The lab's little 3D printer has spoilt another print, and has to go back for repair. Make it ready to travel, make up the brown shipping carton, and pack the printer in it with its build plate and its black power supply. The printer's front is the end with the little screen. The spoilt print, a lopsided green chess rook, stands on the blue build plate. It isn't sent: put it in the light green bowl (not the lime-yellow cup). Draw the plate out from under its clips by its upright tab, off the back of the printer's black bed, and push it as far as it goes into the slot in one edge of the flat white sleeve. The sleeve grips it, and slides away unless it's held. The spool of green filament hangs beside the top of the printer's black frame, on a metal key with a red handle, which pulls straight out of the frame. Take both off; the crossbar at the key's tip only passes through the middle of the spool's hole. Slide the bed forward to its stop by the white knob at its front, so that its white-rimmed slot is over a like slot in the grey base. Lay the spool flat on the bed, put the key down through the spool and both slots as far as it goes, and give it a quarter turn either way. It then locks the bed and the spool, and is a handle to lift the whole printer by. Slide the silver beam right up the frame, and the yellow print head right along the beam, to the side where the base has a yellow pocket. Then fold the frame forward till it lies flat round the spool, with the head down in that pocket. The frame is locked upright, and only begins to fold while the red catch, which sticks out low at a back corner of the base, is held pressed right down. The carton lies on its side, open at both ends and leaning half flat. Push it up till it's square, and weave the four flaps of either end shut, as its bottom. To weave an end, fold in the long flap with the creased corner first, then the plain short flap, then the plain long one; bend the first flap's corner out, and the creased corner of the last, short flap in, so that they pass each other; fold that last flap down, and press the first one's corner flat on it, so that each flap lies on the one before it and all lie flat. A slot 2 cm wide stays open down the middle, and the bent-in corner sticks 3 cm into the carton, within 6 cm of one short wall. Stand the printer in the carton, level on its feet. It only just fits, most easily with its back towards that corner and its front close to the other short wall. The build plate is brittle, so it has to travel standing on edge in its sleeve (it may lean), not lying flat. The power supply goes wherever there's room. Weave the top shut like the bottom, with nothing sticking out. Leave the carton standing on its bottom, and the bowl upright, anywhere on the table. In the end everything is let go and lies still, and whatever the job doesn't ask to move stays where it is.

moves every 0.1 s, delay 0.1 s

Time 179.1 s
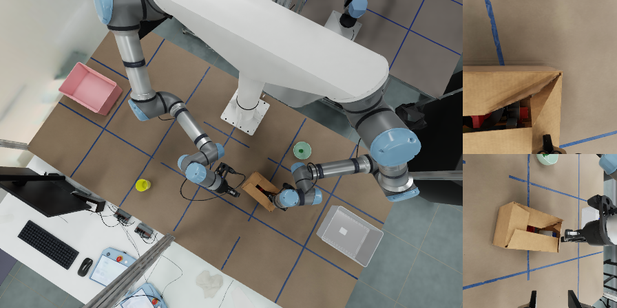C583 R506756231556577468567436463042 L563804214499598479577488438000

L493508508
L497491507499500501500
L502477510497501503500
L507467514495501505500
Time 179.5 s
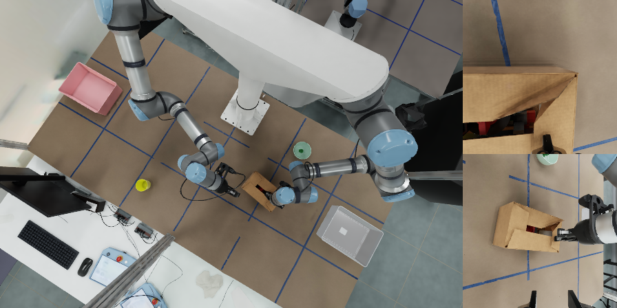C583 R506756231556577468567436463042 L560807216498598479577488438000

L513464519492501507500
L516463523490501510500
L522469531487502513500
L527475538483502517500
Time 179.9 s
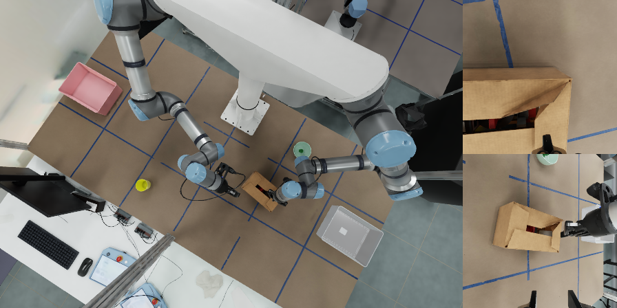C583 R506756231556577468567436463042 L563799220493596473577488438000

L528488540483503517500
L528498539483503518500
L524510534485502516500
L521520530486502515500
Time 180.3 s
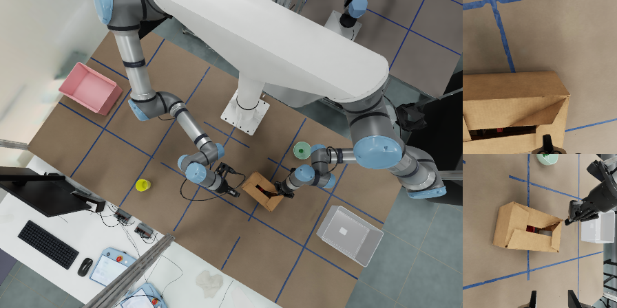C583 R506756231556577468567436463042 L569796229480589460577489437000

L513525518490501511500
L507529507493501508500
L501521495496500504500
L498512486498500502500
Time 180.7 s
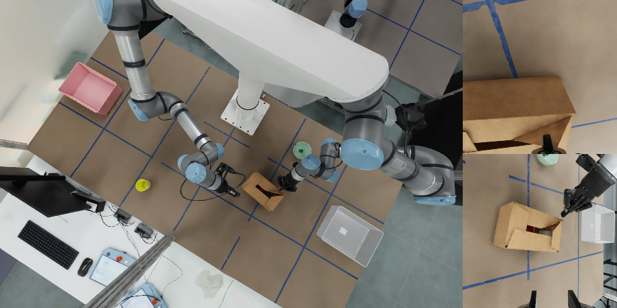C583 R506756231556577468567436463042 L572801234471583452577491437000

L494506474
L491502464
L491507462
L492512462
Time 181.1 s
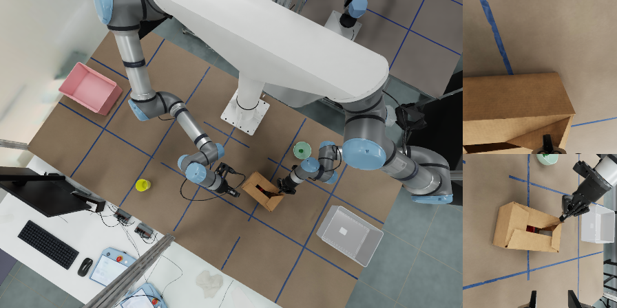C583 R506756231556577468567436463042 L572804230470582451578491437000

L494515470
L496516477
L497512486
L499508492
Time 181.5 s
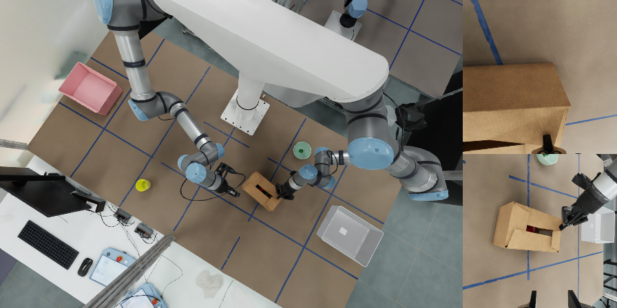C583 R506756231556577468567436463042 L570806222470582451577491437000

L499505496
L500503498
L500502499
hold
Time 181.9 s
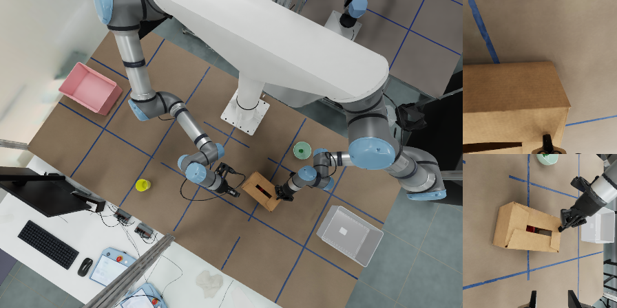C583 R506756231556577468567436463042 L569808220470582451577491437000

L502490502
L504479505
L506466508500500500514
L507457510500500500513
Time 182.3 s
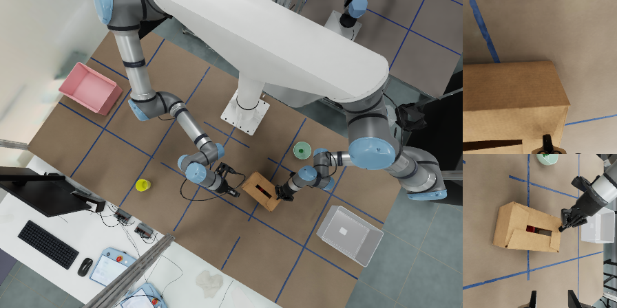C583 R506756231556577468567436463042 L570806220470582451577491437000

L509442513500500500540
L511430516500500500540
L511431516500500500540
L510435515500500500540
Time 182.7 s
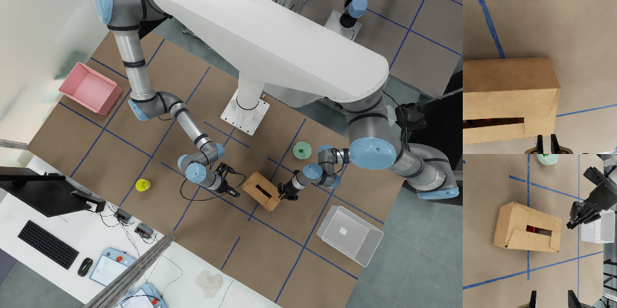C583 R506756231556577468567436463042 L571794223469582451577491437021

L508449512500500500532
L506461509500500500519
L504475506500500500509
L503485503500500500506
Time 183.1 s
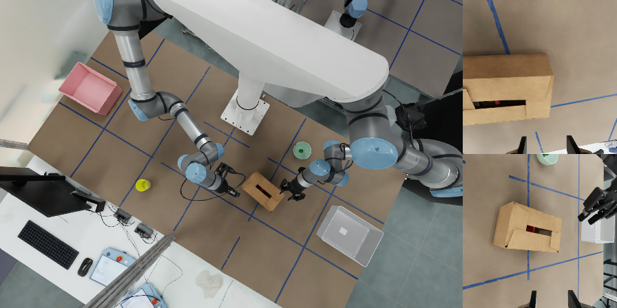C583 R506756231556577468567436463042 L573781226469582451577492437057

L502492502
L501496501
L501497501
L501498500
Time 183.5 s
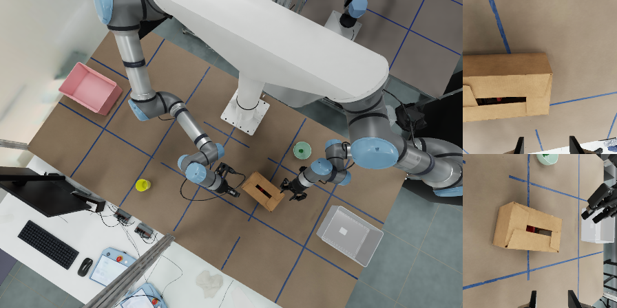C583 R506756231556577468567436463042 L574778227469582451577492437060

hold
hold
hold
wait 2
L497513498500500500485
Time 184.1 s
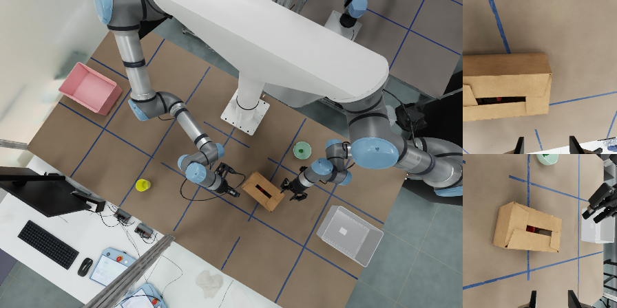C583 R506756231556577468567436463042 L574778227469582451577492437060

L495525495500500500485
L490548490500500500460
L486566486500500500460
L485571485500500500460
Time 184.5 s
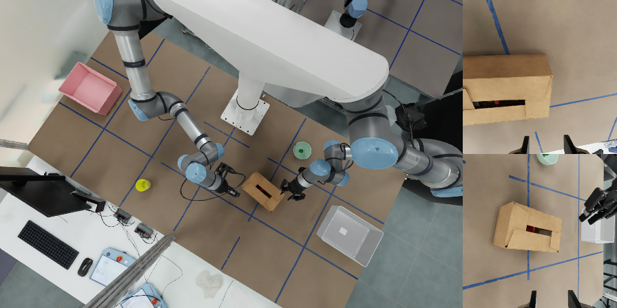C583 R506756231556577468567436463042 L573783226470582451577491437046

L485570486500500500460
L488561489500500500470
L490552491500500500480
L493541494500500501492
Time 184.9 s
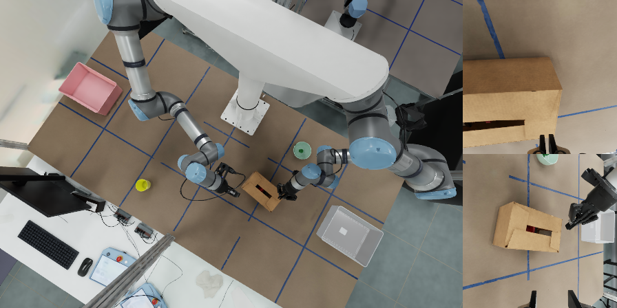C583 R506756231556577468567436463042 L570799222470582451577491437007

L495532497500500501495
L497521499
L498513500
L498508500
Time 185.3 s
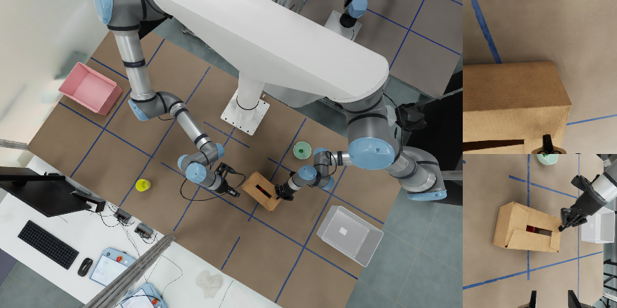C583 R506756231556577468567436463042 L569808221469582451577491437000

L499504500
L499503500
hold
hold
